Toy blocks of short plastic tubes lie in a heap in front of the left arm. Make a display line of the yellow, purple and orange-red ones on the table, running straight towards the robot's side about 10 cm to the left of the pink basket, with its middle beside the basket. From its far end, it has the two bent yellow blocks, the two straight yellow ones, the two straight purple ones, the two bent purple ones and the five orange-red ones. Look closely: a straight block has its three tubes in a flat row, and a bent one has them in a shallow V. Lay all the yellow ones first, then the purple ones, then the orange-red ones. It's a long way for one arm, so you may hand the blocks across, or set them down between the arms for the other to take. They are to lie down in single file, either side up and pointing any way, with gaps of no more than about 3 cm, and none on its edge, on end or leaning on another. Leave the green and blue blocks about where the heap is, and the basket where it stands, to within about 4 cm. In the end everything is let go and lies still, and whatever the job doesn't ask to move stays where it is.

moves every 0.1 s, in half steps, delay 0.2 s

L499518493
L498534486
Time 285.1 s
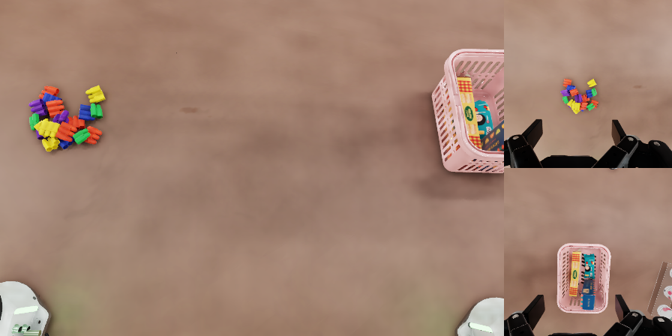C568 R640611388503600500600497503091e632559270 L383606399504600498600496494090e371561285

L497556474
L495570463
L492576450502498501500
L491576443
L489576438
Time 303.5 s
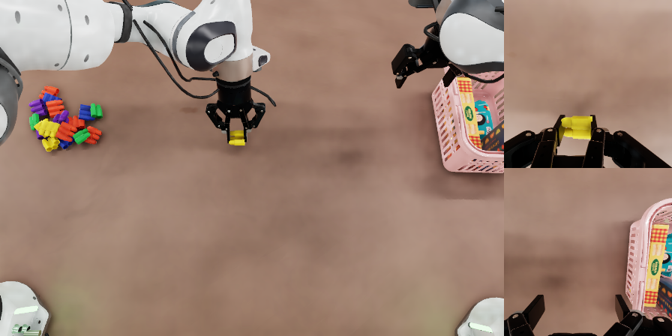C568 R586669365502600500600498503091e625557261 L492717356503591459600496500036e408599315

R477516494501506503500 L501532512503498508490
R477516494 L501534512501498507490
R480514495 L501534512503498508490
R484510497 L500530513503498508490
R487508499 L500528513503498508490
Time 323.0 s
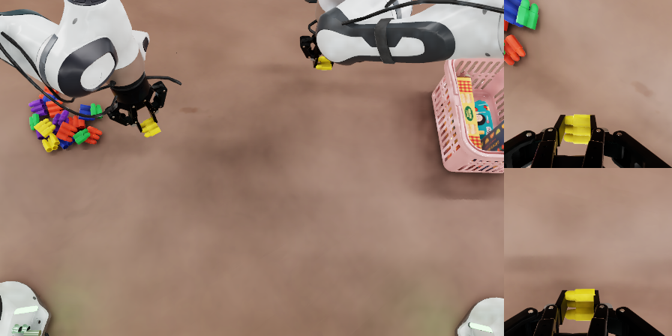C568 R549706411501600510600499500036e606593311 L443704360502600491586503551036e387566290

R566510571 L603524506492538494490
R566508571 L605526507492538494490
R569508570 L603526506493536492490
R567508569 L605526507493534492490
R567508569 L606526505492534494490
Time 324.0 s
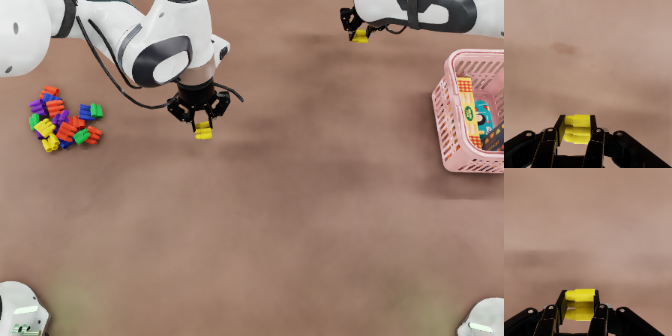C568 R574708433501599510600499500036e614604320 L474706360499599487599503515036e399577301

R561524568 L599544504493522492490
R542522552 L576542502493516492490
R529532542 L558550503492512494490
R518536533 L542554504494510493490
R514536526503498499490 L534552503494508493490
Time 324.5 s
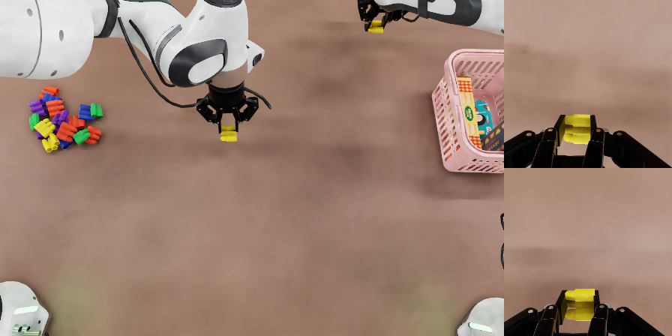C568 R585712443500600510600500500036e617615324 L488711360498599485600502504036e406585305

R510534520 L528550502494508493490
R508530515 L526546501494506493490
R506524511 L525542503497506492490
R504520511 L525540503497504492490
R503512512 L525534503497504492490
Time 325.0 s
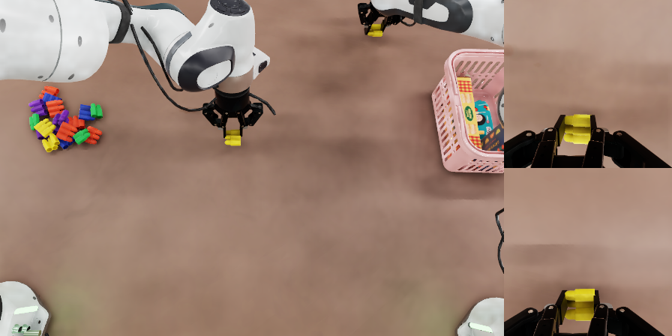C568 R586719444500600509600500501036e617621326 L489716360498599484600503503036e408589308

R503512512 L523534502497504492490
R501514512 L522536501498504495490
R500516509 L522538501498504495490
R499514511 L522534501498504495490
R500508513 L522530501497504492490
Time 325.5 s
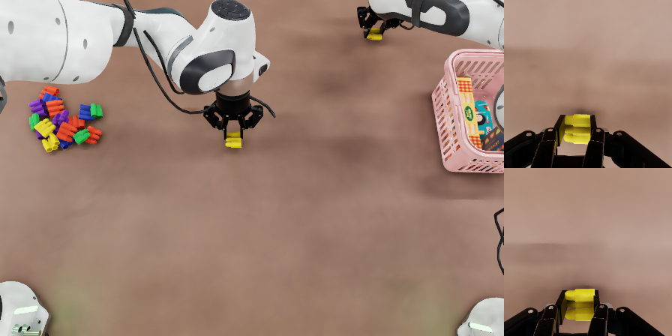C568 R586721444500600508600500501036e617623326 L489719360497599484600503502036e409591309

R500504513 L522526504497504492490
R501502516 L521524503499504493490
R501500516 L521522503499504493490
R501500516 L521522503499504493490
R501502512 L519520502498502495490
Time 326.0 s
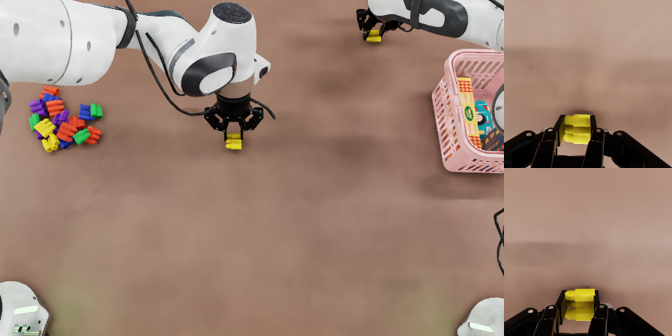C568 R586722444500600509600500501036e617623326 L490720360498599484600502502036e409592309

R499502506 L515514500
L512508499
L508502497
L504502495
L503502495
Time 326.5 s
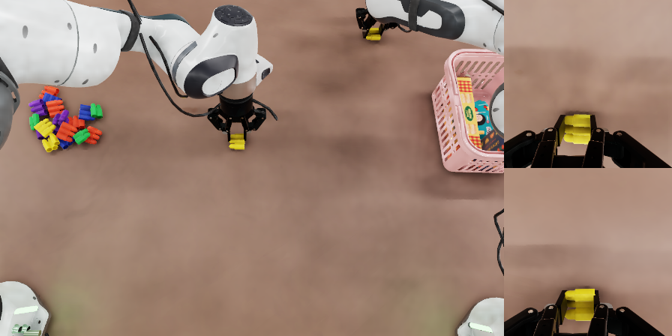C568 R586722446501599511600499501036e616623326 L491722361499599484600501501036e410594310

L501502494
L501502494
R500498500497502501515 L501498494498500499515
R500496500497502501515 L501494494498500499515
R503496499497502501515 L500494496498500499515
R502498496498500499508 L499494497498500499510
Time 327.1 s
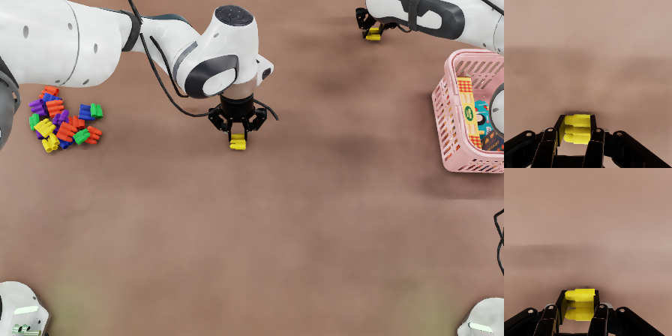C568 R586722446500599512600500501043e616623326 L492722360499599484600501501041e410594310

R504478491 L496472505
R503458488 L497450512
R493434477 L482426516
R483416461 L465406514498496499500
R463426437494500499511 L432410508497494501500
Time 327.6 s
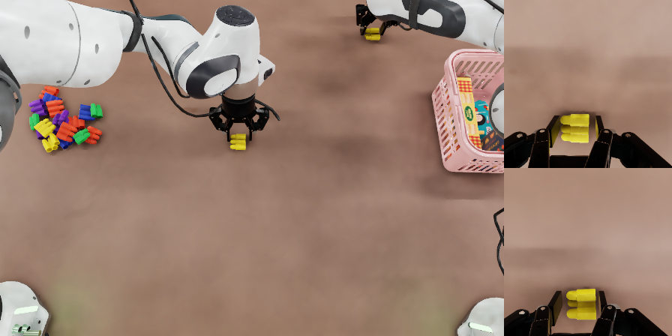C568 R585717448500599514600500501051e616620325 L493720362501599484600499500051e409593310

R449442415490500498511 L408420504499490502500
R440464402490502498510 L389440492498488504500
R435480397490504498500 L378456483498486504500
R434490399492504498500 L376466478500484504500
R437492403494504499500 L378472478503482503500
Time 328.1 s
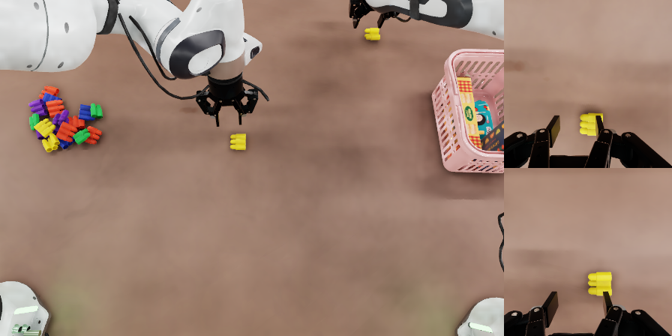C568 R576709440500599512600500502062e614611322 L483711366501599484600500505051e403587308

R438492405496504500500 L378474478504482502500
R439492408 L377472480504480502500
R439490408496504498500 L376472482505478503500
R440488406 L375470484505476503500
R439488408495502497500 L376470482505476503500
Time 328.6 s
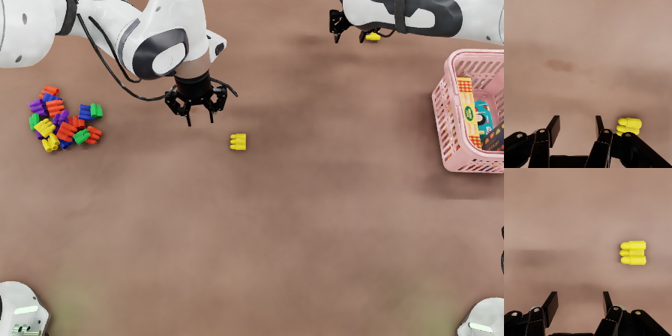C568 R561710426499600509600500502062e609602317 L464711366502599485599501516051e395578304

R441488409 L377470480505474503500
R442488411 L379470481505474503500
R442488411 L379470481505472503500
R442490411496504498500 L380470482505472503500
R442488411 L381470480507470503500
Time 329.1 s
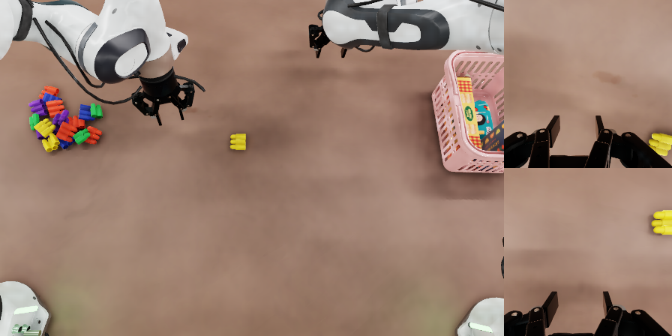C568 R547709413499600507600501502062e604598313 L445710367502599488596501528051e388572299

R444488412 L383472481507470503500
R443488414496502498500 L384472479507470503500
R443488414 L384472479505468503500
R443488414 L384470479505468503500
R443490414497502497500 L386470480505468503500
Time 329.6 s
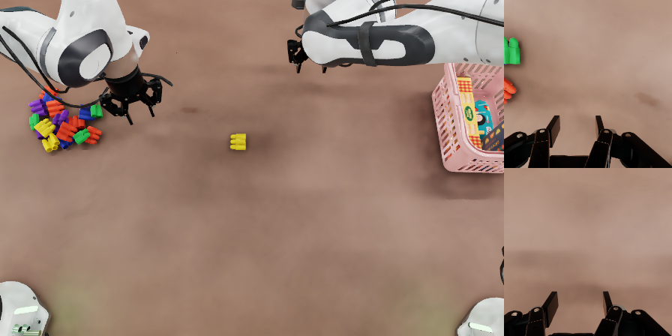C568 R535709403499600505600501502062e600595309 L429710368502600490592502540051e383568295

R444490412 L386470480507468503500
R446488413497502497500 L388472479508468502500
R447488414 L389472477508470502500
R448488416497502497500 L390472475506470501500
R449488415 L392472476506470501500
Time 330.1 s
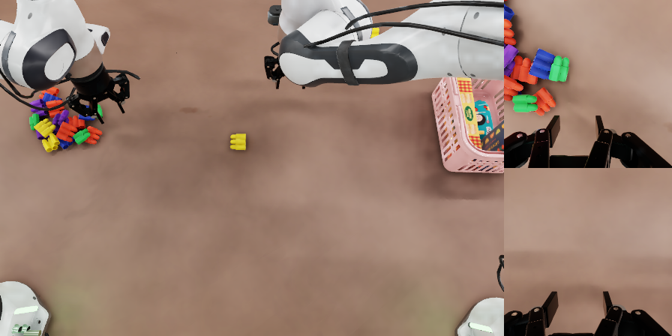C568 R522709390499600504600501502062e595594306 L411709369501600494585502553051e379565291

R449488415495502496500 L394472477506470501500
R449488415495502496500 L394472477506472501500
R449486415495504496500 L394472477506472501500
R451486416495504496500 L396472478506474501500
R450488417496504494500 L396474478506476501500
